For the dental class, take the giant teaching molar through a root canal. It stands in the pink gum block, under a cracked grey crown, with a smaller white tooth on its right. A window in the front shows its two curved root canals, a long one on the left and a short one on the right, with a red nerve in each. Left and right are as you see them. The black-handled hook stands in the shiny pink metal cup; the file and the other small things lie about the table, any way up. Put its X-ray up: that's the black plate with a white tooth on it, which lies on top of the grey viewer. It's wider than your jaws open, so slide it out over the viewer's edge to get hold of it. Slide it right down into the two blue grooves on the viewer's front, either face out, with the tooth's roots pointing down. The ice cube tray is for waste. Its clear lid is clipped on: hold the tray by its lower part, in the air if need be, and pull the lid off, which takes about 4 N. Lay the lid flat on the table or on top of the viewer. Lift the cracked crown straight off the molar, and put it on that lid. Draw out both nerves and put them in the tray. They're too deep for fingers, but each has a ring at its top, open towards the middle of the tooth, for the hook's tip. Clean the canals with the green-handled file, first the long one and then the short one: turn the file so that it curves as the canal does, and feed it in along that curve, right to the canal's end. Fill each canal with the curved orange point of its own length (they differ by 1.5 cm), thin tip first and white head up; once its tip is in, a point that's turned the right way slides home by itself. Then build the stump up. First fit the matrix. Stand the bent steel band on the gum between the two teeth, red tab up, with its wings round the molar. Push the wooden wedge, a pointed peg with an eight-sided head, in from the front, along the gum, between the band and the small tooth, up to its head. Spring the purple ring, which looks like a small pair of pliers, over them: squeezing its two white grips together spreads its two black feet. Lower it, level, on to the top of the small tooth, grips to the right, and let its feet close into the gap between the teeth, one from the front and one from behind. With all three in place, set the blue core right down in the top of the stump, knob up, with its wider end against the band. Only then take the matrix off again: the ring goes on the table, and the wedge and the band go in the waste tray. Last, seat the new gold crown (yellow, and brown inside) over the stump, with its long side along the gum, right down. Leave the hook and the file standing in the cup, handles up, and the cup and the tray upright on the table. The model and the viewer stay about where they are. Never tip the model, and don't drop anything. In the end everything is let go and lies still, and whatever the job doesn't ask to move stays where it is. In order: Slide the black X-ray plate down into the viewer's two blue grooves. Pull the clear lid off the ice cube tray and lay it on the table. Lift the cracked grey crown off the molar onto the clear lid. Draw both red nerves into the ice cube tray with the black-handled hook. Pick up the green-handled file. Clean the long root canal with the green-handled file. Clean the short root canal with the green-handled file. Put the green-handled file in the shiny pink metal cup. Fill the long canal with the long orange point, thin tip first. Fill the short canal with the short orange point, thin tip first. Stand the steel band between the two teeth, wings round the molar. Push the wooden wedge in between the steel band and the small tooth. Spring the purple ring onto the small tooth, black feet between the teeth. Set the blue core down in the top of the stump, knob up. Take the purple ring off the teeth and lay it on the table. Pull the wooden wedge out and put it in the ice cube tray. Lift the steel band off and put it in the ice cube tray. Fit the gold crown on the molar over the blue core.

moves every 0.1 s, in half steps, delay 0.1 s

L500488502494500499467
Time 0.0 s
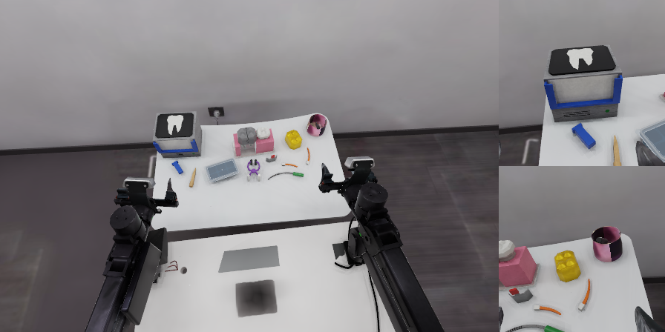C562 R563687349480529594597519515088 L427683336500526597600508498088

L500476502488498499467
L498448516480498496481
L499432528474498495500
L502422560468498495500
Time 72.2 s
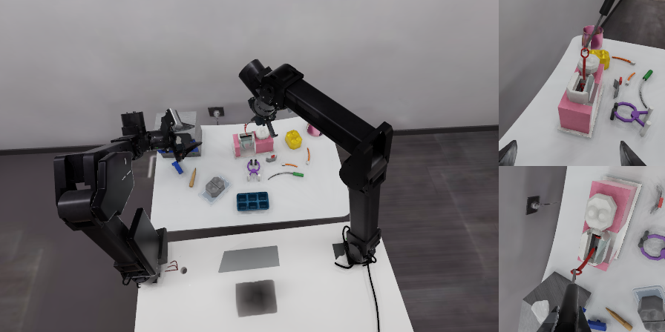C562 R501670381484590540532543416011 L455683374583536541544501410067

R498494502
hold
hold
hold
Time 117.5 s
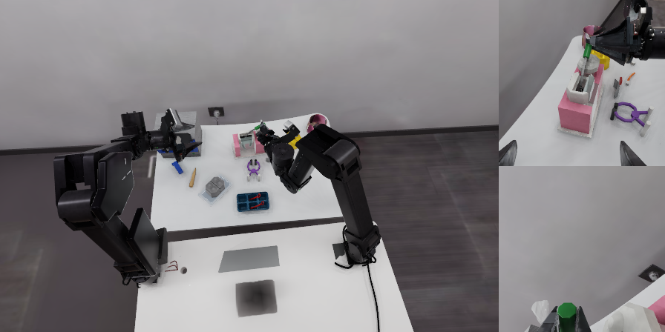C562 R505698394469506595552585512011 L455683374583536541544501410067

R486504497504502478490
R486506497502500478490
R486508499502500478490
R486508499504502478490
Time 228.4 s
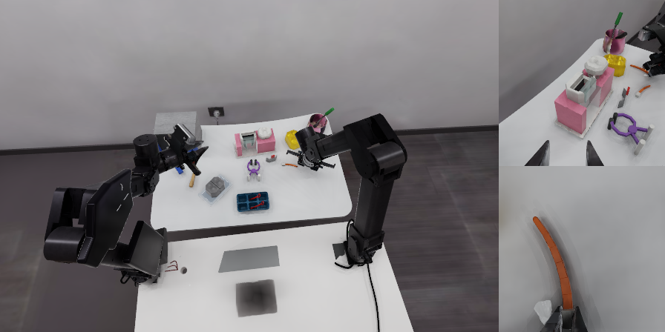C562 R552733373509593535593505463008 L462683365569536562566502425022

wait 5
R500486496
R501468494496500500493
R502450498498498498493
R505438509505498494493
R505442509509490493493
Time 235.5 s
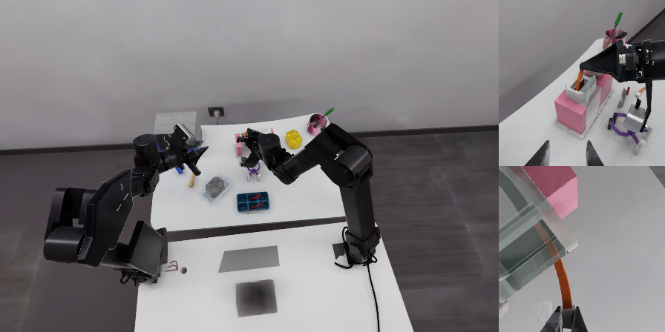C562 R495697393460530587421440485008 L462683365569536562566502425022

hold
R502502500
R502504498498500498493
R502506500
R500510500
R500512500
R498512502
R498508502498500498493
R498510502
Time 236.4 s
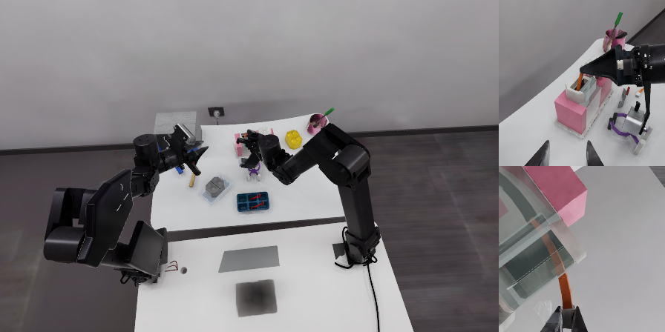C562 R495700393461531586421441486008 L462683365569536562566502425022

R498508500
R498510500
R498506500
hold
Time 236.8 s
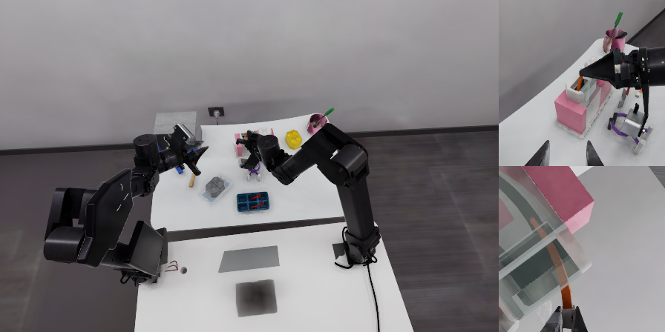C562 R495701393461533586420441486008 L462683365569536562566502425022

hold
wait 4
R496500500505500494493
R492504497507502491493
R494504497505502490493
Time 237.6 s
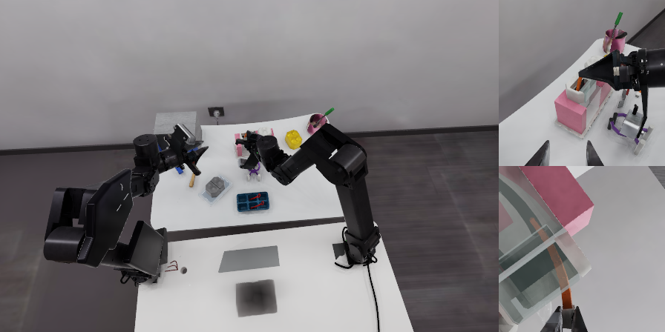C562 R494701393462531587419443485008 L462683365569536562566502425022

R498504498503500494493
R500502500500498498514
R500502500500498498507
R500500498
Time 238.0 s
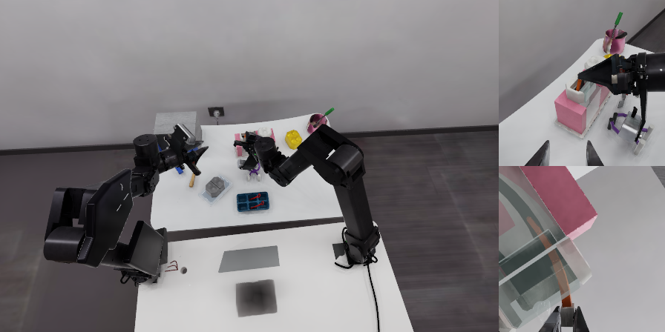C562 R494701393463531588418445485016 L462683365569536562566502425022

R500498498
R508496485500500500500
R513492473
R521480454496502502500
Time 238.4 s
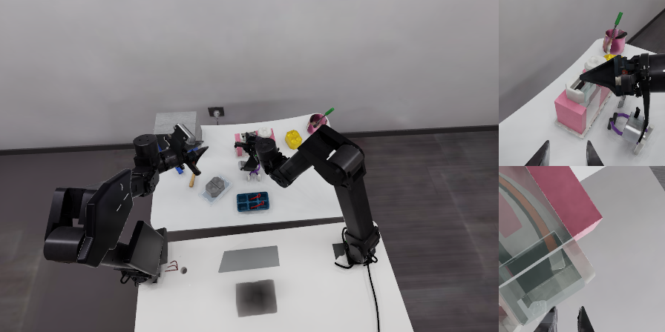C562 R495702390463532587417446485015 L462683365569536562566502425022

R528468443496504502500
R529474451481508510512
R527486467468514519512
R537506476449522531508
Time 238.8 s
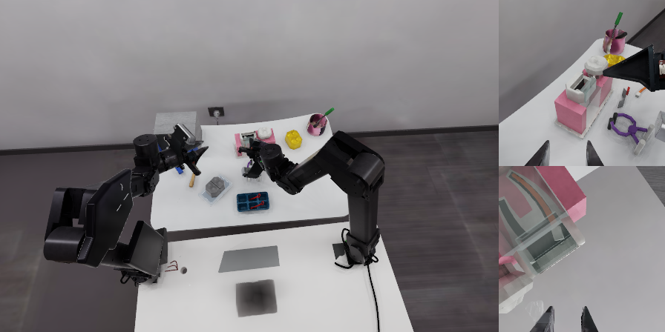C562 R499695382464537586421440493025 L462683365569536562566502425022

R547524475436526538500
R561542478428530541500
R568552483425532543500
R572560483423534543500
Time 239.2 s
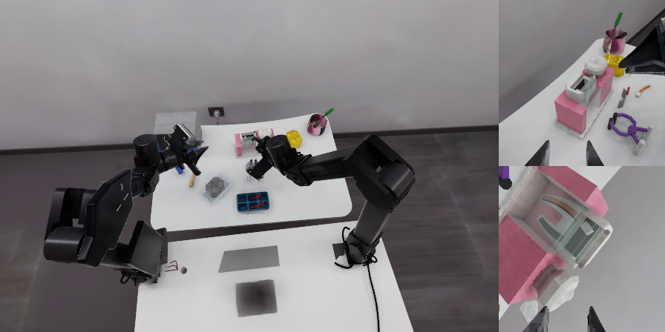C562 R511701379467561572440428534026 L462683365569536562566502425022

R572562483423534545500
R568556481423534545500
R564548478425534545500
R563544474425532545500
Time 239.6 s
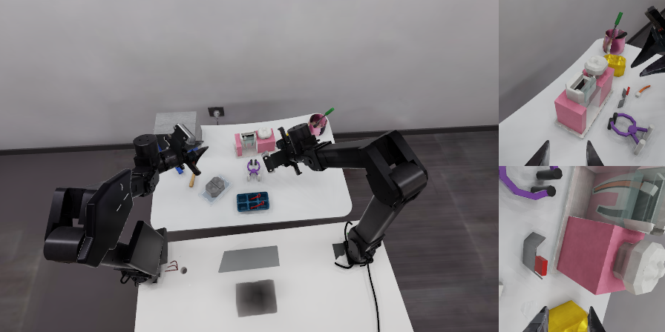C562 R525711379462579548472440575026 L462683365569536562566502425022

R561544470423530547500
R557538470425530547500
R553532469427528545500
R543524472440524538500
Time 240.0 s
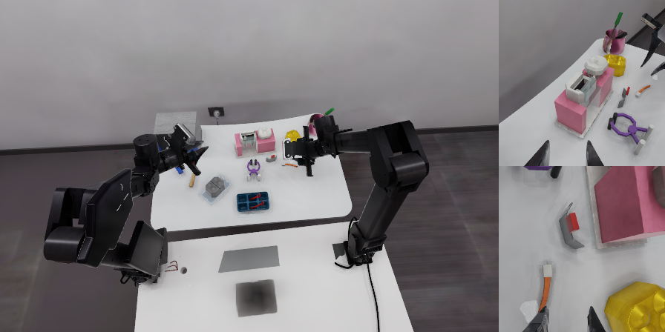C562 R538719376447582522503476597026 L462683365569536562566502425022

R535520473448520533500
R520512480466512523500
R514508485477508514500
R503502488487504509500
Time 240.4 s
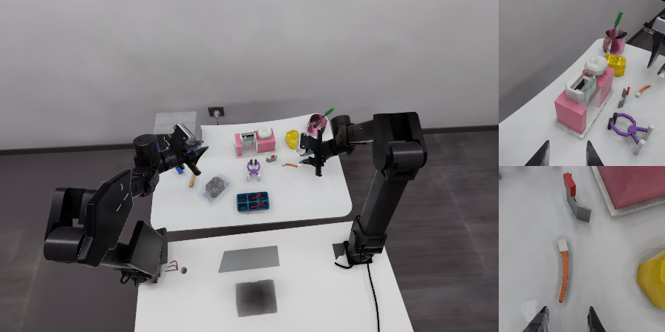C562 R544722374438578512515497599026 L462683365569536562566502425022

R499500488491502507500
R495498487493500505500
R495500487493500505500
R495500487493500505500
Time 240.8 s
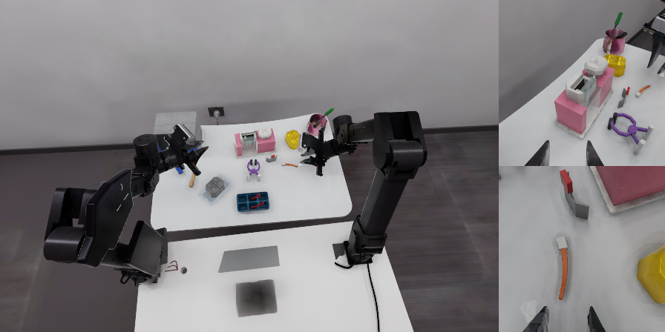C562 R545723374438577512516498599026 L462683365569536562566502425022

R495500487493500505500
R497498492494500503500
R499500494
hold
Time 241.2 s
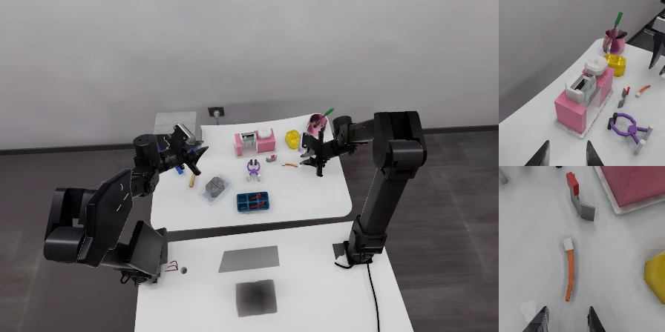C562 R544723373436576509516502599026 L462683365569536562566502425022

hold
hold
R490512503
R479524508502502500500
R467536511
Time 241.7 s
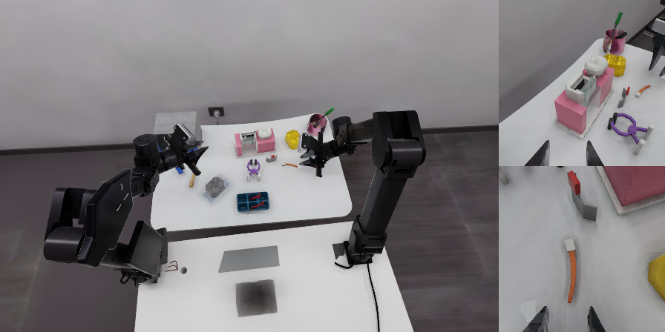C562 R542725373436576509517503599026 L462683365569536562566502425022

R463542512
R471536511
R481528510
R487520507
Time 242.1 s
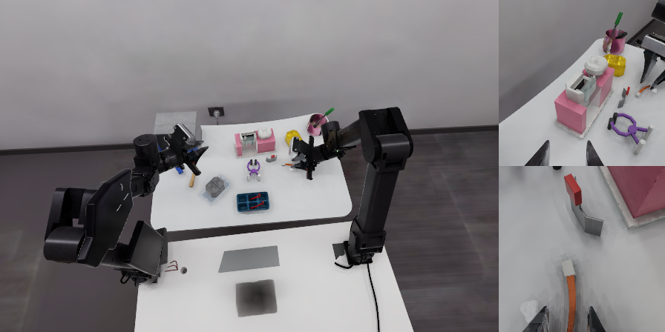C562 R536731374435575509517503599026 L462683365569536562566502425022

R487518505502500496500
R496510504
R502504504
R504504502500500496473
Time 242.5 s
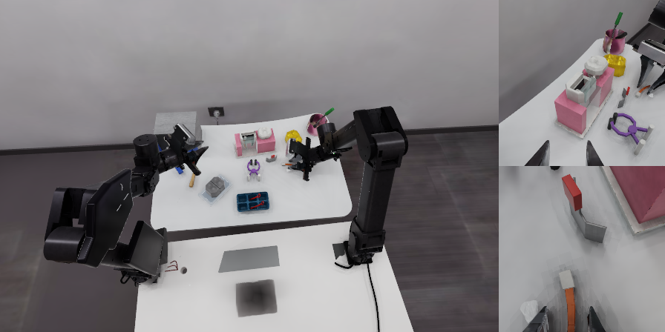C562 R534733374435575509516502599026 L462683365569536562566502425022

R504504502500500496473
R504504502500500496486
R504504502
R504504502
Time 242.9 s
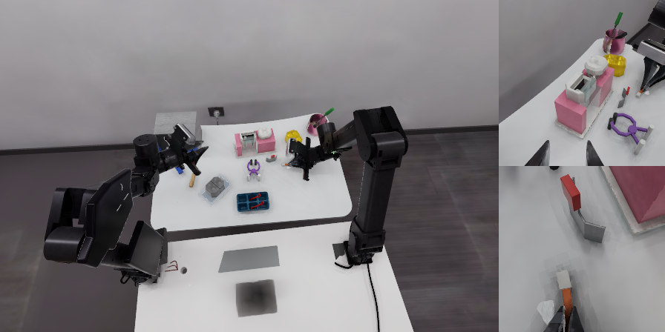C562 R534733374435576509516503599004 L462683365569536562566502425022

R504504500
R504504500
R504502500
R504502500
R504502500
R504502500
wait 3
R502486498 L513500495502512502500
R500468496498500500496 L525498490506524503500
R497452494 L543494488512540505500
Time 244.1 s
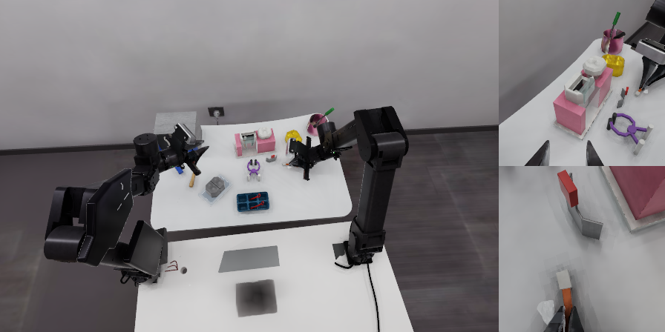C562 R536732374439579509517502598004 L464683364573536559562503421022

R487438493497498510496 L553490489516548506500
R482428500505500515496 L567482491521562506500
R475424506510504517496 L576478488525572509500
R460414498518508524496 L580476486527578509500
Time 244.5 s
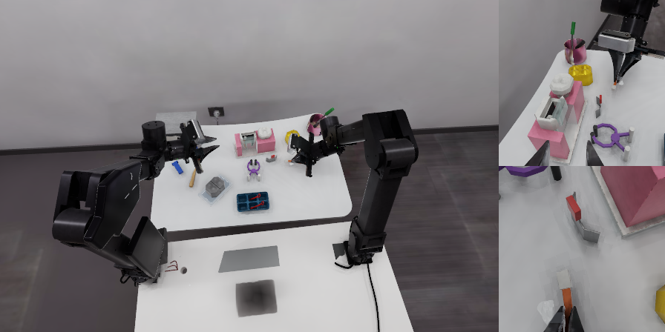C562 R536723374439578511518501598004 L473680365586533538535514407022

R445406488523512528496 L578480484527578511500
R424390480531514535496 L566488483523566508500
R412380477534518540496 L552492479519556508500
R412376477536518540496 L534496483512540505500
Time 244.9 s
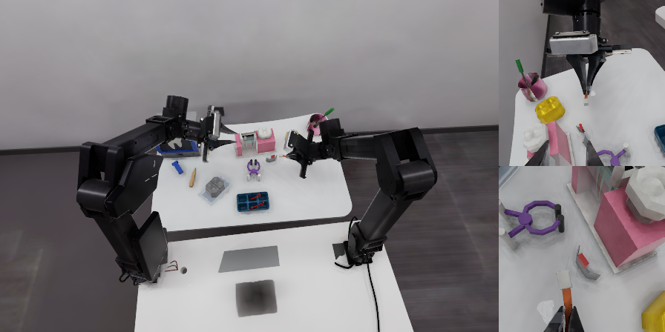C562 R526706369431566531530487595004 L488676366593537500487533407022

R416372479534518540496 L522496484508528505500
R430388481529514535496 L509498489502514500500
R442402480525512533496 L503496494
R459432484516504524496 L498498496
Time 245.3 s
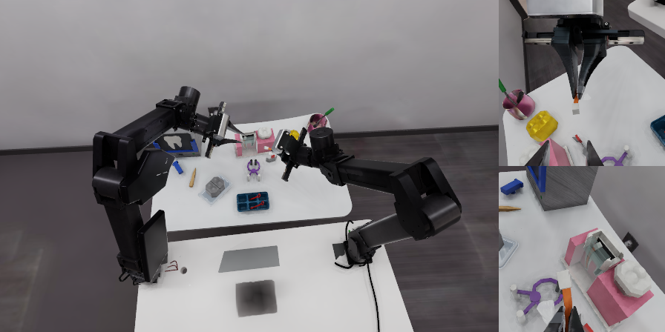C562 R514689365427546550544475587004 L490675365592539491476537410022

R467450487512498517496 L498496496
R479468490507496511496 L501498494
R485476492505494509496 L501498494
R488480495503494508496 L501498494
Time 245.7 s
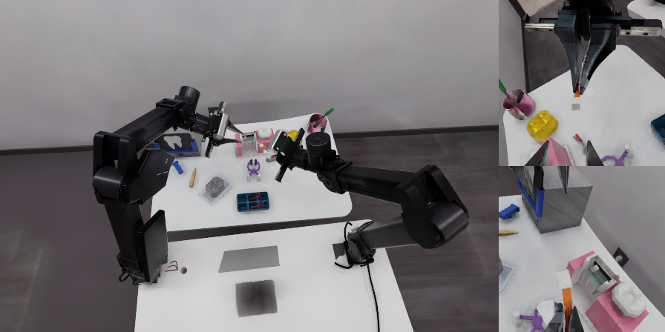C562 R511685364426541553546474585004 L490675365592539491476537410022

R486482495503492506496 L501498494
R486482495503492506496 L501498494
R488482495503492506496
R488484495503494506496
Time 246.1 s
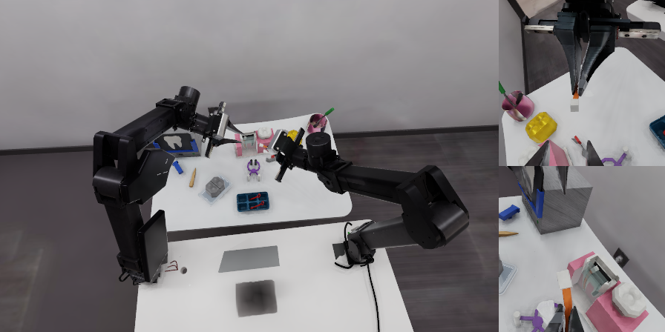C562 R511684364425541552545474585004 L490675365592538491476536410022

R492486497504496504496
R496492500
R498496500
hold
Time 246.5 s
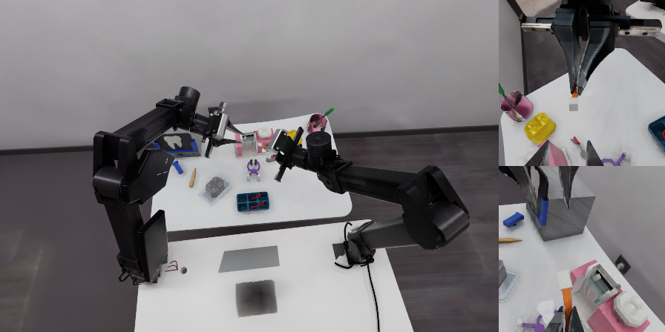C562 R510683363423538551544474586004 L490675365592538490476536410022

hold
hold
L514506501500498500500
L530514501502496502500
L548520499
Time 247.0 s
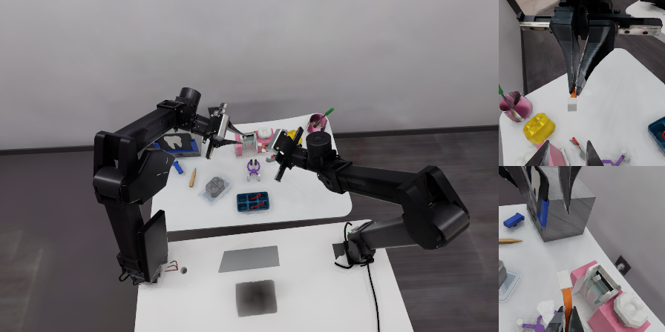C562 R510683363423538551544474586004 L493677364592538490476536410022

L554522501504496502500
L544518502504496502500
L534514503
L524514504
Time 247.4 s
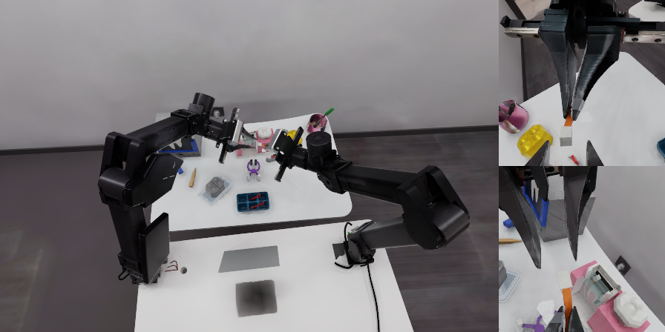C562 R510683363423538552544474586004 L501680362592538491476537410022

L520510504
L509506507
L501504508
L499504508502498502477
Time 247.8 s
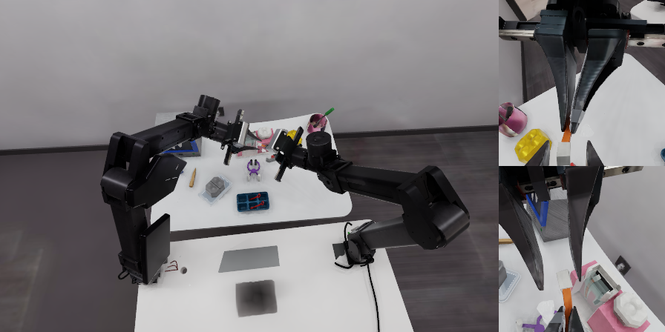C562 R510683363423538552544474586004 L504680362592538491476537410022

L499504508502498502477
L499504506502498502490
L500504504502498502493
L500504504502498502493
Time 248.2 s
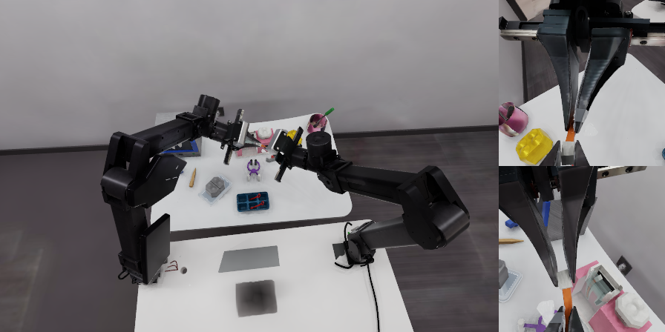C562 R509683363423538551544474586004 L504680362592538491476537410008

L500504504502498502493
L500504504
L500504504
L500504504
L498504502
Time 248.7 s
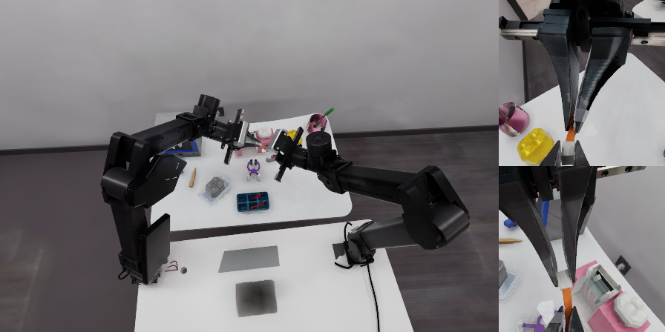C562 R510683363423538552544474586004 L504680363592538492476538411008

L498504502
L498504502
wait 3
R498500500500500502514
R498500500500500502512
R500500498500500500508
R500508496 L505486492499504494493
R500508496 L507486493499506494493
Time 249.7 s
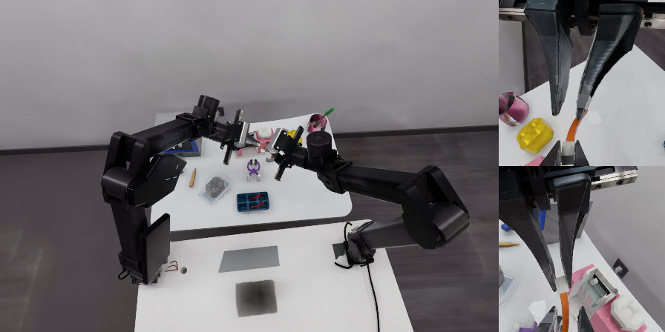C562 R509682364423537552545473585015 L503683364591541494477537410008

R500506496 L507486495499504494493
R502506496 L504490496
R502506496496498500500 L502496498
R511504489
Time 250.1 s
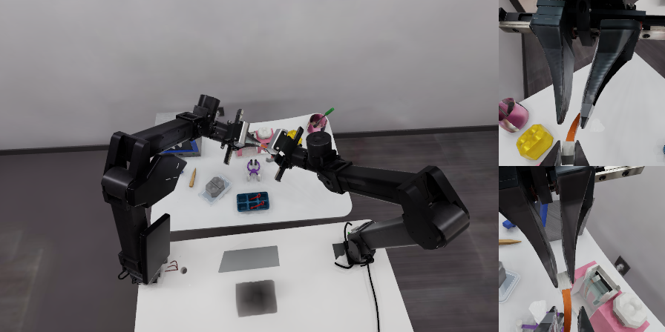C562 R510683364423538552545474586015 L503681363592539492476537410008

R518500480496496498500
R533490469
R546484460 L500500500502500500493
R548480465494500499500 L496506504504502504493
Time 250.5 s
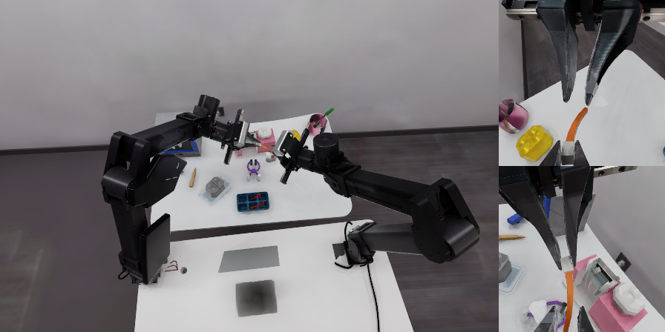C562 R516680359423539551545475586015 L503681363592539492476537410008

R541480472488502501500 L493510507507504507493
R530492505474508499500 L486516519517510514493
R518498536462512498500 L481526530526512523493
R513500554460514498500 L474532542539520530493
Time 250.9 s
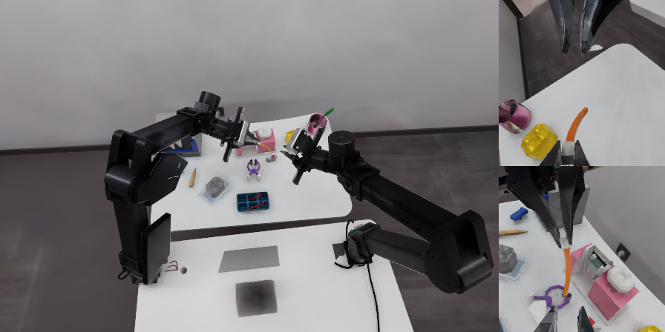C562 R523677360427545551550485585015 L502682366589545491470543415008

R511500555460512498500 L469538547549528535493
R508498541472508499500 L465542553558536542493
R505498527480506498500 L462544556562540546493
R499498510492500499500 L462542560564542545493
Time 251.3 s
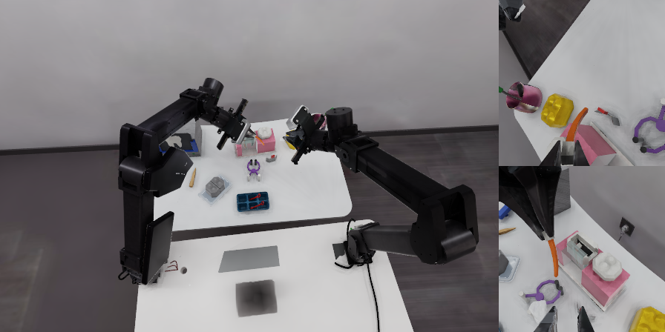C562 R525676369431555547556499583015 L498687378575566495444559443008

R498496502 L464540563564540545493
L470532555556534538493
L477526550547528531493
L483518532530518521493
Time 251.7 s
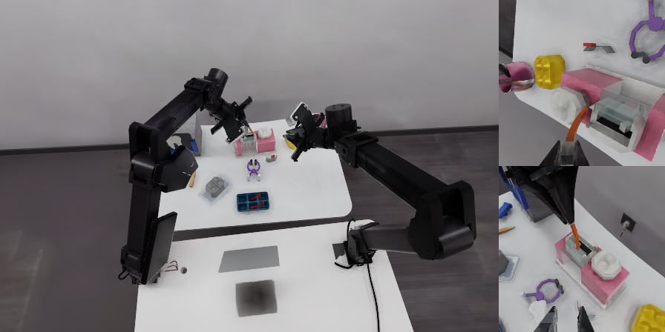C562 R524676370432556547556500583015 L493691389559581506422559479008

L486514521519510514493
L491508509509504507493
L493506505504502504493
L494504503
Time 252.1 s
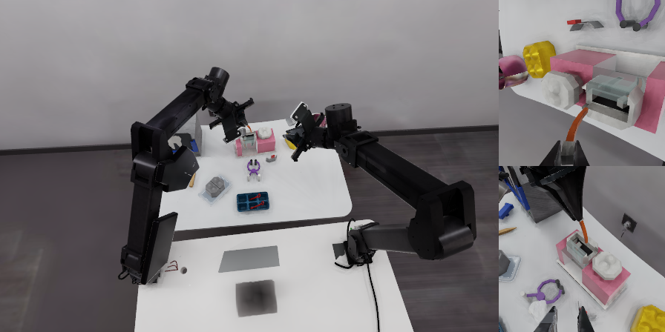C562 R524676370431556546556500583015 L492692391556582510419557487008

L494504503
L492508501
L492508499
L494506501
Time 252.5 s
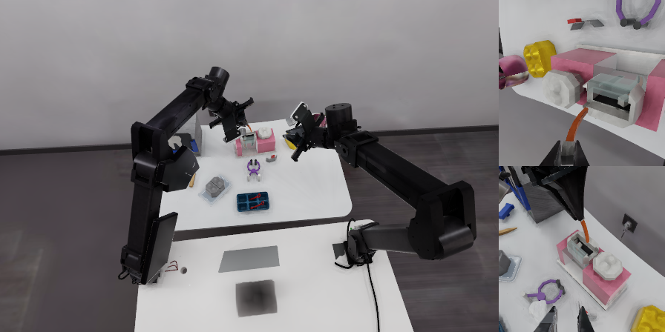C562 R524676369431556546556500583015 L492692391556583510418556487008

L496504500
hold
hold
hold
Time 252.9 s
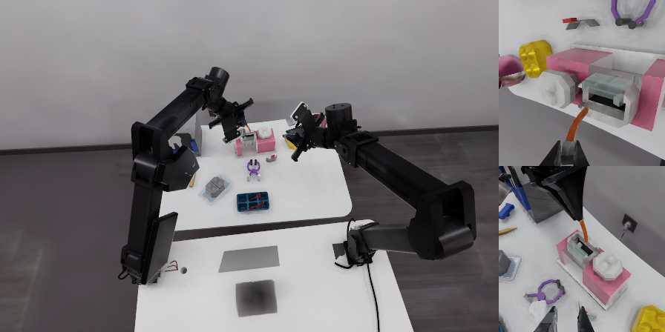C562 R524676369431556546555500583015 L491693391555583510418556487008

L502510500500500498493
L506520501499500494493
L508528505
L510530505
L510534501
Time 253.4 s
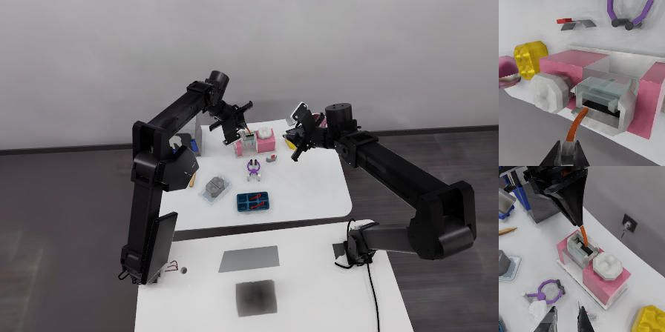C562 R524676369431556546555500583015 L491697392555583510418556487008

L510532501
L510526501
L510522499
L508512499
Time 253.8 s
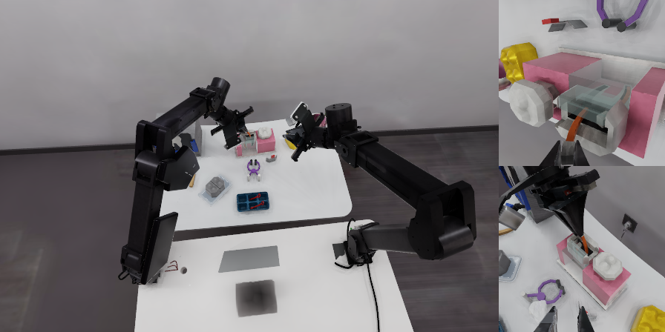C562 R524676369431556546555500583015 L492704392556583510419556487008

L508504499
L508500499
L508500499
L508498497
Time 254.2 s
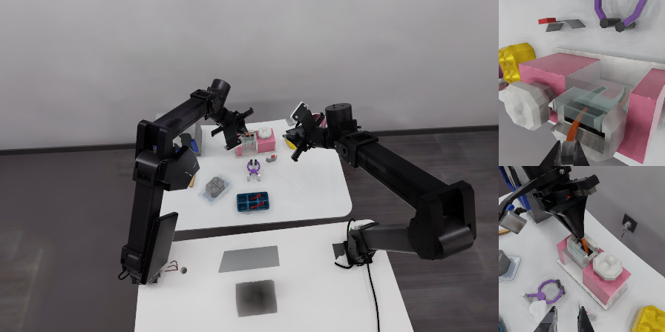C562 R524676370431556546555500583015 L492704392556582510419557487008

L506498497
hold
hold
hold
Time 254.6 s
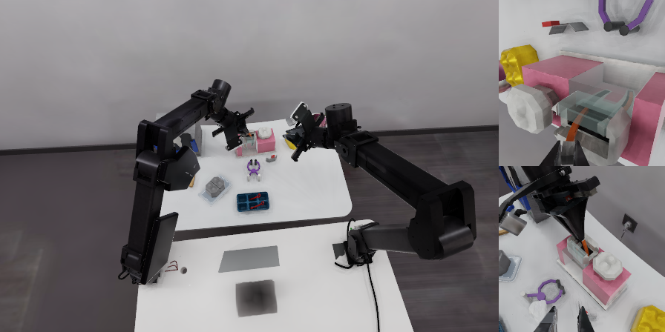C562 R524676370431556546555500583015 L493704391557582509419558487008

hold
L500504502500500502493
L502510502
L502512502
L500514502498500502493
L500512502
L500512502
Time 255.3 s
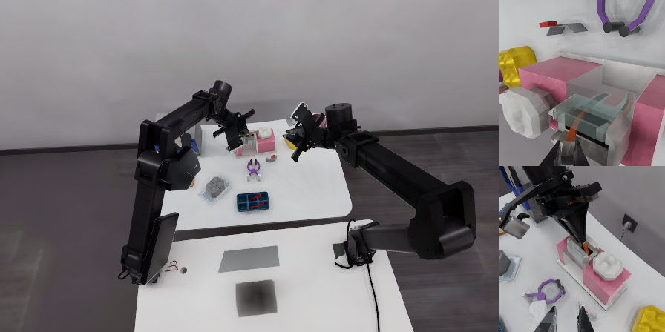C562 R524676370431556546555500583015 L493706391557582509419557486008

L500508502
L500508502498500502493
L498506502
L498504500
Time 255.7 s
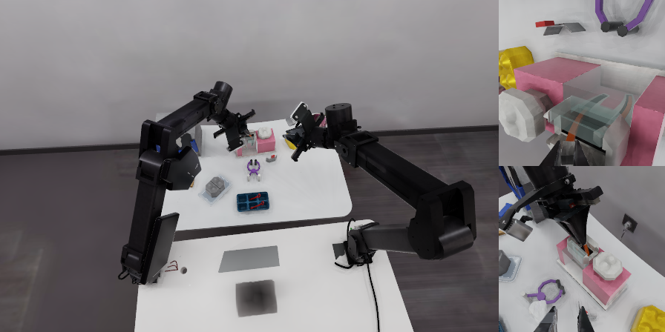C562 R524676370431556546555500583015 L493708392556582508419557486008

hold
hold
hold
R500514504496508498520 L500508496501500510493
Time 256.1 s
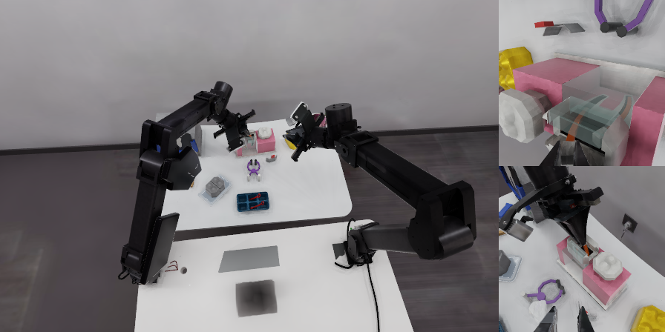C562 R524676370431556546555500583015 L493708392556582508419557486007

R499528506492518495520 L503514494500498518493
R499548508487530493512 L504516496500498522493
R497560508483536490500 L506518497496500520493
R495578510479546486500 L502514496497500512493
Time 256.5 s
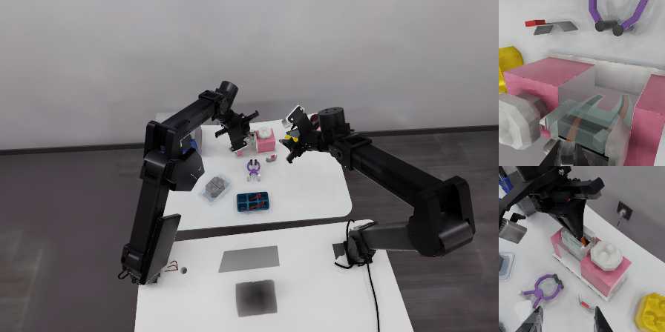C562 R523683369440563550566503575034 L495709392548587508414549486007

R495590512476556481500 L500508498
R497600510472560479500 L498506498500500504514
R499602508472562479500 L498506498500500502507
R499584506476552483500 L496502496
